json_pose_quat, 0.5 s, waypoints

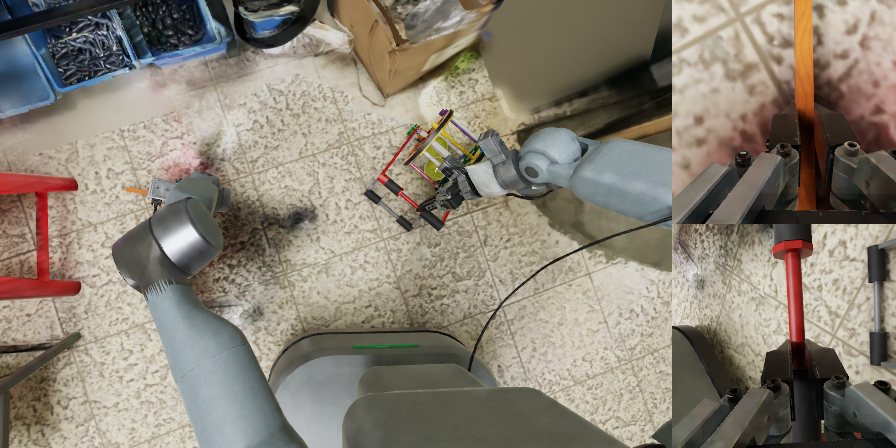R 369 -77 244, -26 56 -79, 63 -53 -57, 10. L 420 569 12, 8 50 -86, 99 -17 0, 10. Camera 293 200 1105, 5 -9 -100, -1 -100 9
{"right": {"position": [0.369, -0.077, 0.244], "rotation": [0.323, -0.874, -0.362, 0.013], "gripper": 0.010}, "left": {"position": [0.420, 0.569, 0.012], "rotation": [0.170, -0.739, -0.622, -0.198], "gripper": 0.010}}

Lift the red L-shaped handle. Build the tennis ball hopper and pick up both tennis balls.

{"right": {"position": [0.374, -0.081, 0.250], "rotation": [0.334, -0.871, -0.359, 0.018], "gripper": 0.000}, "left": {"position": [0.420, 0.568, 0.012], "rotation": [0.169, -0.737, -0.625, -0.194], "gripper": 0.000}}
